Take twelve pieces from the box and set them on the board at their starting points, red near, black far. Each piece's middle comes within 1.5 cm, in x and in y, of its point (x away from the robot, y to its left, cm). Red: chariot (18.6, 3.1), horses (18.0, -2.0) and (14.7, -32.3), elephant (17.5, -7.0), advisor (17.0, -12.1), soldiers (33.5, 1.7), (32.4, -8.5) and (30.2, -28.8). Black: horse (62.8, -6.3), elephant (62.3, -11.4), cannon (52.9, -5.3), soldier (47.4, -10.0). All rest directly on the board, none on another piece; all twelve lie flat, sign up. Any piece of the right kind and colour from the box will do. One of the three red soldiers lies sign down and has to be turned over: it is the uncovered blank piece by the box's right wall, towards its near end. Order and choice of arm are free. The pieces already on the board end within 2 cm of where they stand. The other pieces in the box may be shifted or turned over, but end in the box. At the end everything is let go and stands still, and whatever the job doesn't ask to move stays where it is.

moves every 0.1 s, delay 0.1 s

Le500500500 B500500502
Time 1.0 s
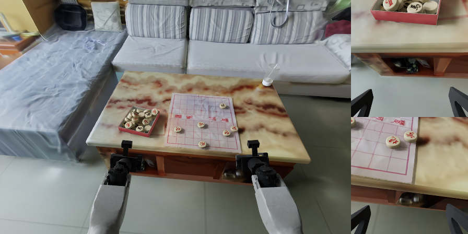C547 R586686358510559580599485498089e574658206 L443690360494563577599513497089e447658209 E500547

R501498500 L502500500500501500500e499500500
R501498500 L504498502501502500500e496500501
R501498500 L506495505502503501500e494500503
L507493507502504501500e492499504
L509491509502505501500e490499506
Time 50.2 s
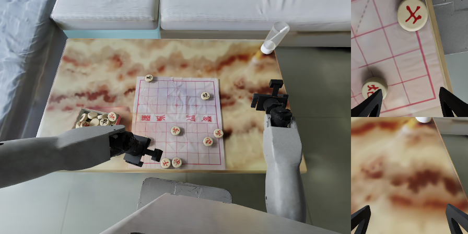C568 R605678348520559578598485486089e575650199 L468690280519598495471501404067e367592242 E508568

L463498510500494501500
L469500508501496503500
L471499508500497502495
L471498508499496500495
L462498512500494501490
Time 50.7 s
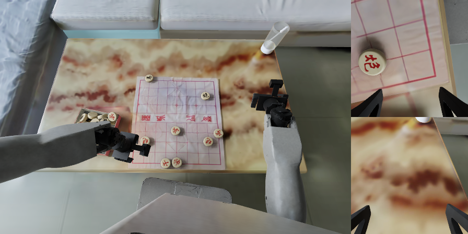C568 R605678348520559578598485486089e575650199 L456689284520598496478500402064e363583239 E508568

L469500509501496502490
L472500507500496502493
L470499508500495501500
L463498511500494501500
L469499509501496502500
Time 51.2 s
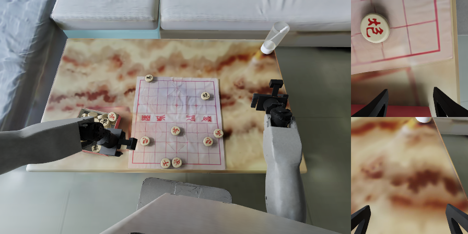C568 R605678348520559578598485486089e575650199 L443689288520598497486500401053e359575237 E508568

L471499508501496502500
L470499509500496501500
L466499510500495501500
L461500513501495502500
L468500510500496501500
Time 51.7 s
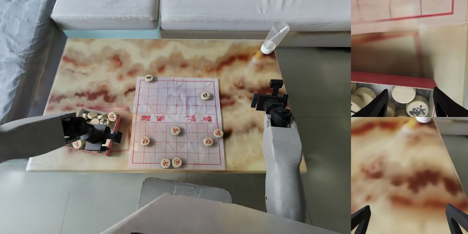C568 R605678348520559578598485486089e575650199 L427688293518598498494500400053e356567235 E508568

L475501507500496501500
L485500505
L490504503500498501500
L492507503
L491509503500498500500
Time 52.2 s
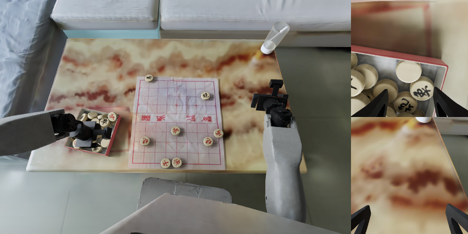C568 R605678348520559578598485486089e575650199 L418689295517599499499499400053e355563234 E508568

L496506502
L499505501
L501506500
L502508500
L502507499
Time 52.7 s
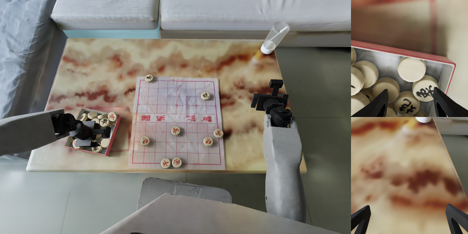C568 R605678348520559578598485486089e575650199 L417692296517598499501499400053e356565235 E508568

L501506499
L500505500
L499504500
L500502499
hold
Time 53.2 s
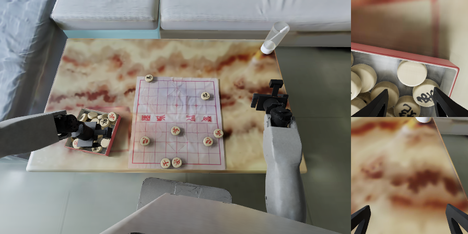C568 R605678348520559578598485486089e575650199 L417694296518598499501499400053e356567235 E508568

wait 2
L500507499
L501513497
L503517497
L504517497
L504515500
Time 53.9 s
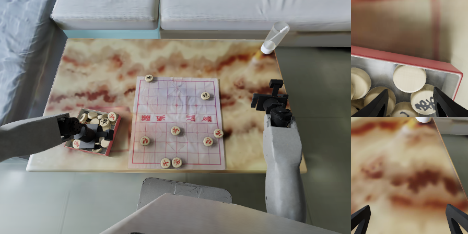C568 R605678348520559578598485486089e575650199 L418699295517599499500499400053e357570235 E508568

L503513500
L502511500
L502510500
L501508501
L501506502
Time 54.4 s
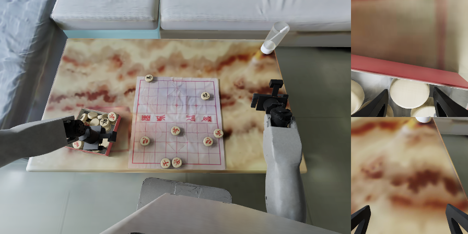C568 R605678348520559578598485486089e575650199 L419704296517598499501499400053e359575236 E508568

L501504501
L501502501
hold
hold
hold
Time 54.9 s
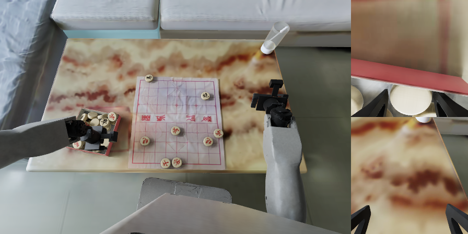C568 R605678348520559578598485486089e575650199 L419705296517598499500499400053e359576236 E508568

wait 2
L500501500500500501495
L500501500500500501495
L500500500500500500490
L499500500500499500490
L499500500500500500490
L500500500500500500495
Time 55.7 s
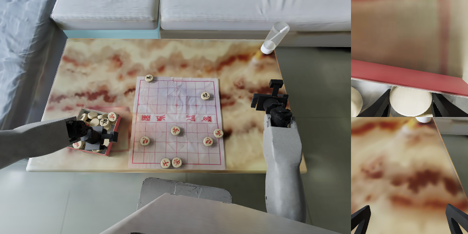C568 R605678348520559578598485486089e575650199 L419706296517599499500499400045e359577236 E508568

L500500501500500500495
L500496504500500500495
L500492507500500500505
L500490505
L499489505
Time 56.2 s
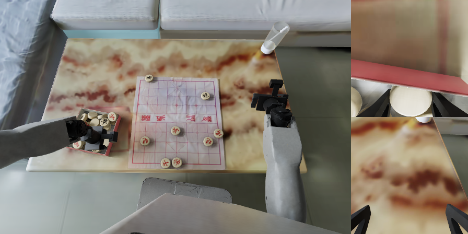C568 R605678348520559578598485486089e575650199 L419705296517599499500498400045e359576236 E508568

L500483505
L500478505
L500474504
L499473504
L499483502
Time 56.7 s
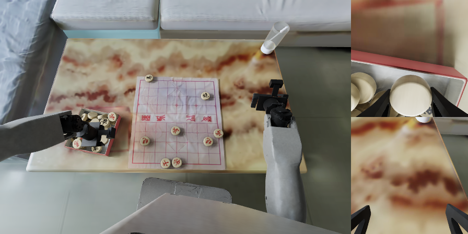C568 R605678348520559578598485486089e575650199 L419696297517599499500498400045e358571236 E508568

L500493501
hold
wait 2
R490497490502497499500 L500486500499500499500
R480494479504495498500 L500471499498500498500
R484498480503496499500 L499475502
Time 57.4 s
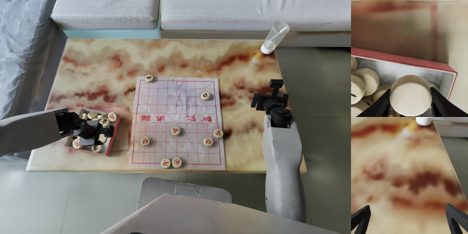C568 R603675347519557580598485487089e575650197 L420691297518598497501497400045e356567236 E508568

R484503477504493499500 L503475504497500495500
R481498476507489497500 L515474498493500491500
R485495478507490496500 L515476497493500491500
R483501473506490496495 L520479500495500492500
R480497473508489496495 L527482497493500490500
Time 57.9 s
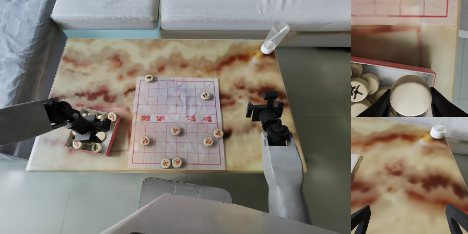C568 R594674337509547588598482500089e579648181 L424679296528595488501487401045e355561235 E508568

R480495477507490497500 L526486495493500491500
R482499475506490497500 L531488496494500491500
R479497474508489496500 L534489495493500490500
R482495477507490497500 L531490496494501491500
R481499474506490497500 L532492495494501491500
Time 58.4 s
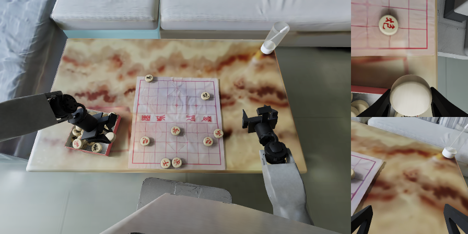C568 R584670326495533594596475514085e584643167 L438672293543587476499474403045e356564237 E508568

R479496473508488496500 L535492494492500489500
R481495477508489497500 L530493495493500490500
R482499475506490497494 L532494496494500490500
R479496474508489496494 L534493496493500490500
R479496477507490497500 L529493497494500491500
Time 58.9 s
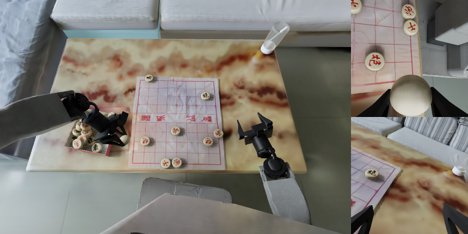C568 R575667315479521596591467527080e590638156 L453668289556575465494462408045e359572240 E508568

R480499475506490497500 L531494497494500491500
R479496474508488496500 L534493495492500490500
R481495477508489497500 L529494496493500491500
R482498476507490497500 L532494496493500491500
R479495474508489496500 L533493495492500490500
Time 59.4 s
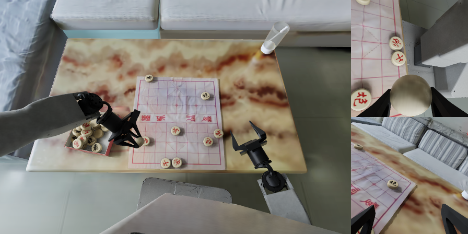C568 R564664304463509592583458537079e596632149 L468665286567560456487452413045e363582243 E508568

R480497476506490497500 L528494496494499492500
R481497476507490497494 L531494495493499491500
R479495475509488497494 L534493494492500490500
R482496478507490497500 L529495495493500491500
R482498476506490497500 L532494494493500491500
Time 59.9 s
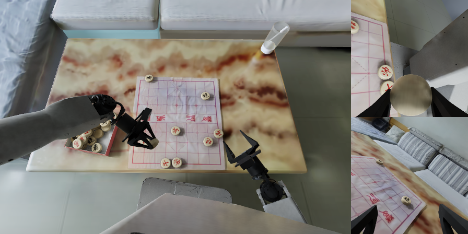C568 R554661293446498584572448545073e601628145 L483661284576543451479444420045e368592246 E508568

R479496474508489496500 L533493493492500490500
R480495477507490497500 L528496494493500492500
R481496478507490497500 L531495493492500491500
R478493476509488497500 L534494492491499490500e518522507
R480495478508490498500e518493503 L529496493493499491500e516518506
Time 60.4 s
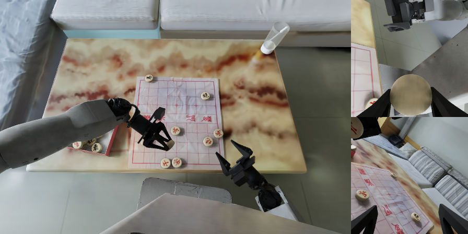C568 R544659282432492572560437550073e604625143 L498657282581524446471437428045e376602248 E508568

R481495480507491498495e520494505 L529495493494500491500
R480496481507489496495 L528493498494500492500
R483494486507491497500 L526494497494500492500
R487494492505494498500e516498510 L520496497496500494500
R488496496503496499500e519498513 L515497497496500495500
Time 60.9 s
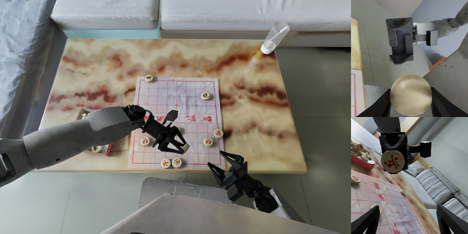C568 R534657272421487560550430551068e610623145 L511655279583506445462434435045e383611250 E508568

R491498500503496498500 L512498498497499496500
R495497506503498498500 L511499498497499497500
R492497504e511501512 L509499497498500497500
R491498501501499500500e514499513 L509500498498500497500
R494499500501498499500 L508500498498500497500
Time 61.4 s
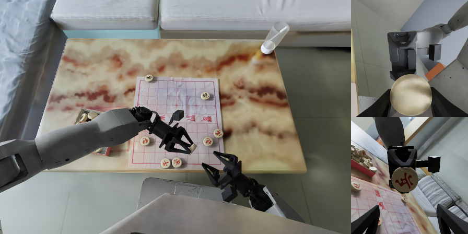C568 R529655271418485555547428551068e615624149 L516653278583499445458433438045e388615250 E508568

R498498504502499498500 L508499498498500497500
R495498503502498499500 L507499497498500497500
R495498502e512499512 L505500498
R497499502e512498511 L502501498
R502501501
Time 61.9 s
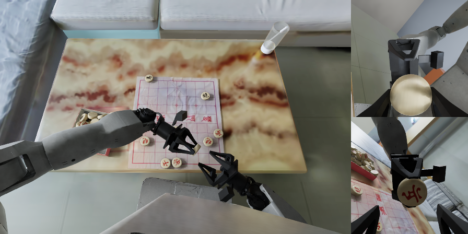C568 R526654271417484553546427550068e618624153 L520652278583494445456433440045e390618250 E508568

R504501503
hold
hold
hold
hold
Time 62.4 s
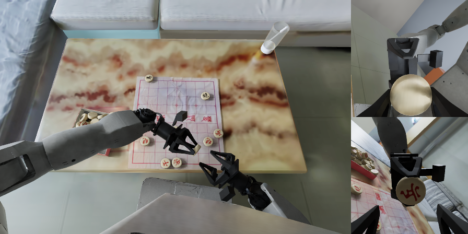C568 R527654272416485553545426550068e620623155 L520652277583494445456433440045e390618250 E508568

hold
R496499504
R491498508
R489498511
R490497512e501507514
R495499508e506503512
R497499506
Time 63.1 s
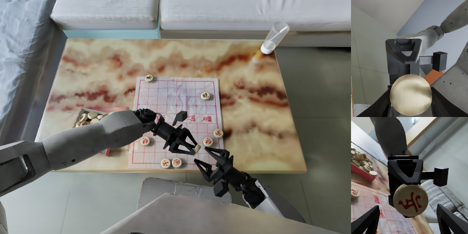C568 R522653275416485552545426550068e618626157 L520652277583494445456433440045e390618250 E508568

R498500507
R495500505
R494499505e502503508
R493499504e503502508
R497500504
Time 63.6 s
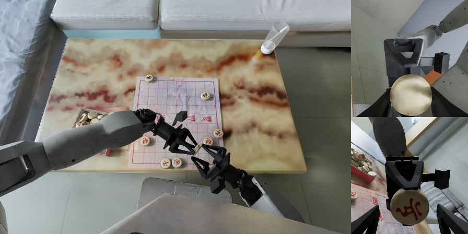C568 R519653277416485552545426550068e619627161 L520652277583494445456433440045e390618250 E508568

R500500505
R498500503
R498500502
R499500502
R499500501500501500495
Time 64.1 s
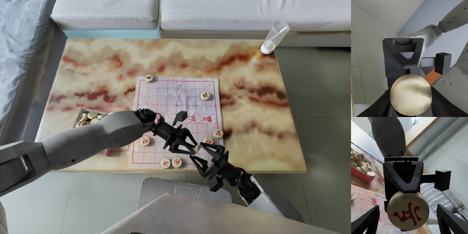C568 R518652279416485552545426550068e619628162 L520652277583494445456433440045e390618250 E508568

R500501501500501500495e504499504
R500501500500500501490e504499504
R501500500500499500493
R503501502
hold
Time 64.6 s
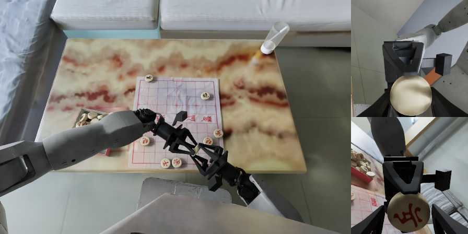C568 R518653279417485553545426550056e620628163 L520653277583494445456433440045e390618250 E508568

hold
hold
R499500500500500500495
R500500500500500500495
R500500500500500500490
R500500500500500500490
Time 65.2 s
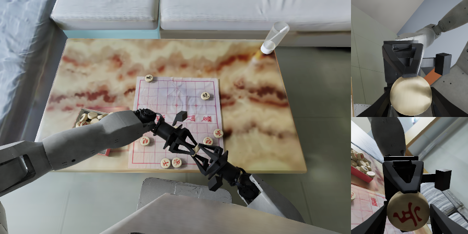C568 R518653279416485553545426550049e620628163 L520653277583494445456433440045e390618250 E508568

R500500500500500500490
R500500500500500500490
R500501500500500500495
R500500500500500500495
R500500500500500500495
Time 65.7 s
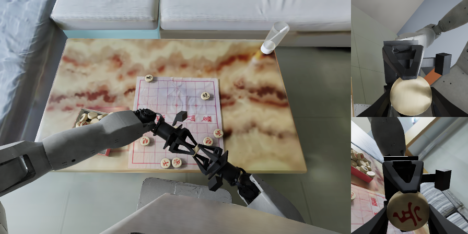C568 R518653279416485553545426550045e620628164 L520653277583494445456433440045e390618250 E508568

R500500500500500500505
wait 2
L500500500500500500523
L500500500500500500523
L500500500500500500516
hold
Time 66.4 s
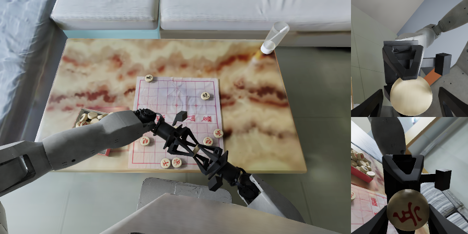C568 R518653279416485553545426550045e620628164 L520652277583494445456433440066e390618250 E508568

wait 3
L498501501
L496501502
L493501505
L490501507
R505501497 L483502512502501501500
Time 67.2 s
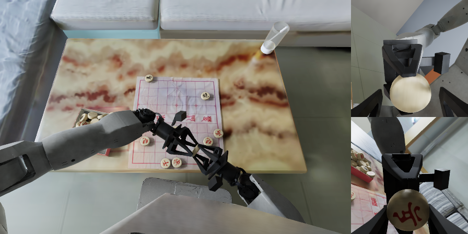C568 R518653279416485553545426550045e620628164 L518653278583493445455433441067e390617250 E508568

R510502494 L477502515505502501500
R509510501494500494500 L471506515510507502500
R506517509489500488500e518492510 L467506515514510503500
R504516515487501485500e516495515 L467508513516511504500
R505511519489500485500 L467508509516512503500
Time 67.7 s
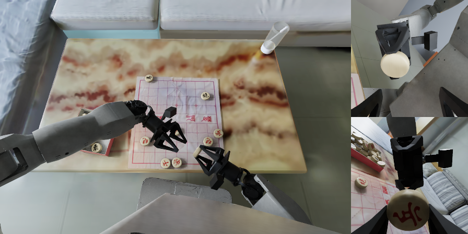C568 R521659280416501554537428558045e624626165 L506656282576503436450440438067e386613254 E508568

R504512519489500485500 L466510506516512503500
R504513519488501485500 L467510506515512503500
R504512519488501486500 L466510505515512503500
R503512518488500486500 L467510506515512503500e489478512
R503513519489500486500 L467510505515512503500e488477511
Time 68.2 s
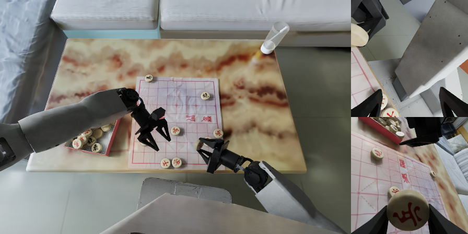C568 R524668288421536550518436575045e628626174 L490661283560525424438454436067e382605258 E508568

R502511521489501486500 L465509506516513504500
R501510521489501486500 L465506508517512503500
R501511521489501486500 L467507505516512502500
R502512522489501486500 L467509502515512503500
R503514522489501486500 L466510501515512503500e487478501
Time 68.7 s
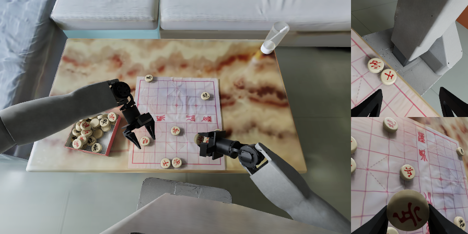C568 R525675295434565538503452588045e625631188 L473667286542550424427469439067e377596260 E508568

R503513522489501485500 L467510501514513503495e487477501
R503513522489501485500 L465509504515513503495
R502513523489501486500 L468505511517512502490
R502513523489501486500 L468507505516511502490
R503514522489500485500 L467509502515512503492
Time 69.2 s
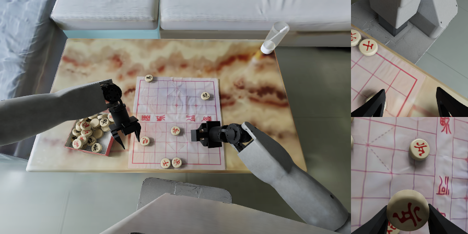C568 R527685302455587520493475596045e620635207 L456673287522571433416479451057e371587258 E508568

R502514522489500485500 L466509500514512503500
R502515521489501485500 L467510499514512503500
R501516519489501485500 L466510499514512503500
R499516513491501488500 L466510499514512503500
R499516510494501491500 L466510499514512503500
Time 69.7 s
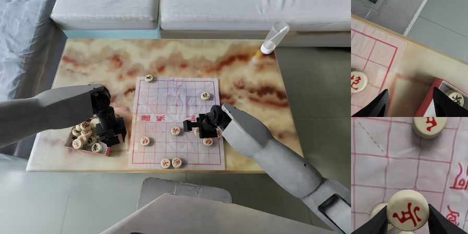C568 R529694308480598499490499599045e613636227 L440678288505587451407486465052e365580252 E508568

R499512505497500496500 L466510499514512503500
R499510501 L466510499514512503500
R500506500e493505495 L466510498514512503500
R500503499e494505494 L466511498514512503500
R497502498 L468511497513511503500
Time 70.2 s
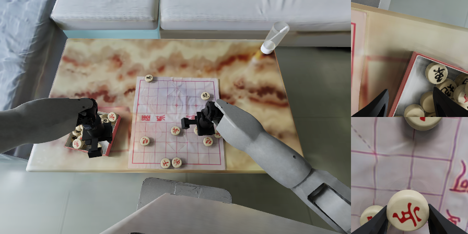C568 R530698311486599496491503600045e609636232 L423684290492597477402488483052e360571244 E508568

R496502497 L472510497511510503500
R498501498 L479507498508507503500
R499501499 L486508499507505502500
R499501499 L492510500507505501500
L494510499505505501500
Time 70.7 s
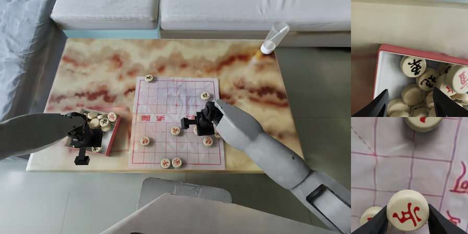C568 R529698310486599495491503600045e608636232 L412689290486599496401486496052e357565238 E508568

L496507498503503501500
L498506501
L499507501
Re496503496 L499508500
Re496503496 L500507500
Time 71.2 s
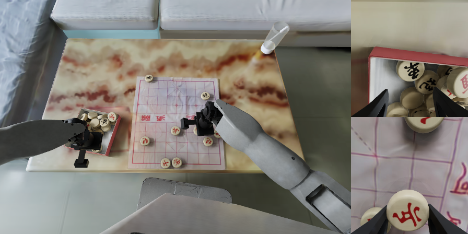C568 R529698310486599495490503599045e608637231 L411692290485599500401485499052e357566237 E508568

R499501499 L500506501
L500505502
L500504501
L501502500
hold
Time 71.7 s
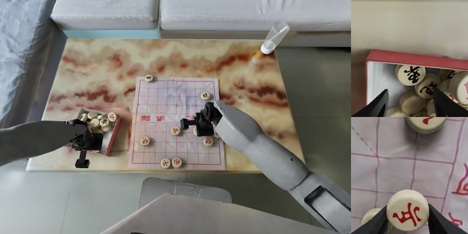C568 R529699310486599495490504599045e607637231 L410694289485599500401485499052e357567238 E508568

hold
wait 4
R499502499
R498504499
R498508499
R498511499
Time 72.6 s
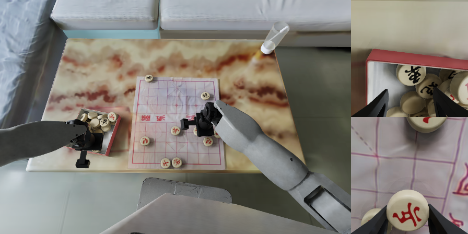C568 R529700310486599495490504599045e607638230 L411694290485599500401485499052e357568238 E508568

R499512499
R499510499
R499508500
R499507501
R499504500500500500523
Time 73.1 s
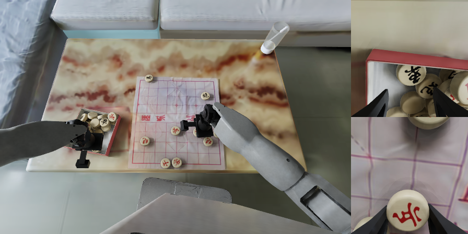C568 R529704310486599495490504599045e605638230 L411694290485599500401485499052e357568238 E508568

R498501499500500500523
R498500499500500500516
hold
hold
hold
